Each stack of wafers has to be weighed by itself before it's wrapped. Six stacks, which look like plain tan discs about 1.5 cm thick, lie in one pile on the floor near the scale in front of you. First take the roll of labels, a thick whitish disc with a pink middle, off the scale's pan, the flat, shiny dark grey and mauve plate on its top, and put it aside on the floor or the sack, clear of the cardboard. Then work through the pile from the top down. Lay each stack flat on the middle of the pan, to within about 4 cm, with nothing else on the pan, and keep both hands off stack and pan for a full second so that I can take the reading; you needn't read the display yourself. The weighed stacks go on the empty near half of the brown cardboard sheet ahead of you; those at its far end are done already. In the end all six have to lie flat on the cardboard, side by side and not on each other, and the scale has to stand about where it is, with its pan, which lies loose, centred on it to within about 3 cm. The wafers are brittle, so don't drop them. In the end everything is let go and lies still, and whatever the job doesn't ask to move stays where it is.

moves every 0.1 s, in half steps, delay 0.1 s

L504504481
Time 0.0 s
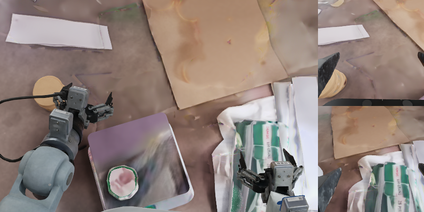C573 R560741299495556583600500506102e573668152 L455743340518559579597502476101e414688194

L510506465498502500500
L517512443492506503500
L519510437490508503500
L518510435488510503500e463466480
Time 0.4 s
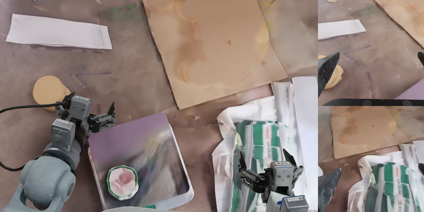C573 R560741299495556583600500506102e573668152 L457745331520562576596502473101e411684190

L518510435487512506500e456466487
L520510435485514506500
L522510433484514504500
L520508435485514506500
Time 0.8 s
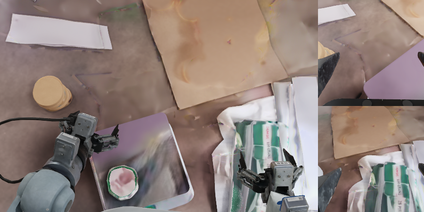C573 R560741299495556583600500506102e573668152 L460747320523569568594503466101e405678187

L520510433485514506500
L520508435485514506500e453470510
L518510435483514506500e450470516
L521508437485516506500
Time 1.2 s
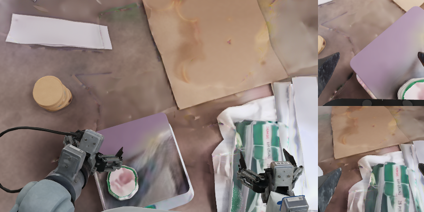C573 R560741299495556583600500506102e573668152 L464750305526579556590502456101e397672188

L520508435484514504500
L520510433484514504500
L518510435487514506500e424460570
L519508441489512505500e444470555
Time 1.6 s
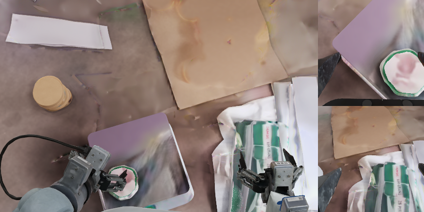C573 R560741299495556583600500506102e573668152 L467752292527585544586499448101e387666194

L518506451492510503500
L515504460494508501500
L507504475496504500500e477486529
L506504479e474486535
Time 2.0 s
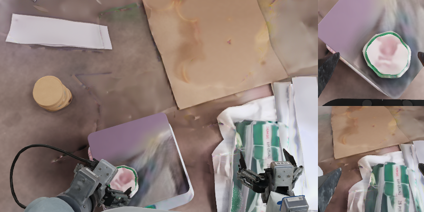C573 R560741299495556583600500506102e573668152 L470753284528587539583498444101e381663200

L506502481500504502500
L507502477
L506502483e485492528
L504502483498500500500e480490537
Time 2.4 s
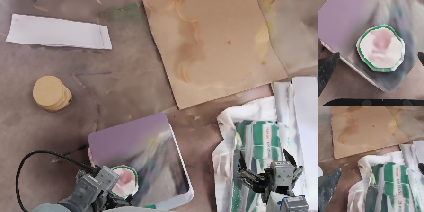C573 R560741299495556583600500506102e573668152 L471754281528588539582499443101e378660204

L504502485
L506500487
L505500487498502500500e489494528
L503500492e487494528
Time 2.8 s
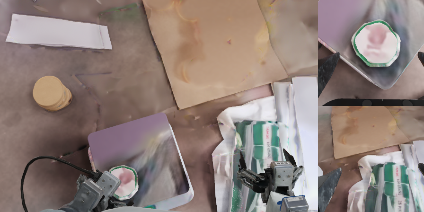C573 R560741299495556583600500506102e573668152 L471754278528588538582498443101e376659208

hold
hold
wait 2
L501514506
L503530512
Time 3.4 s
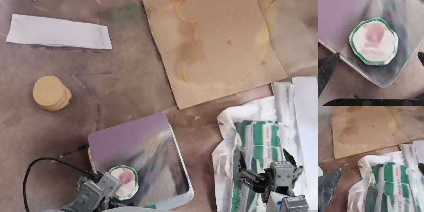C573 R560741299495556583600500506102e573668152 L472754277528588537582498443101e375659211

L504538516
L504538516e504520534
L504534514e501516540
L502530514
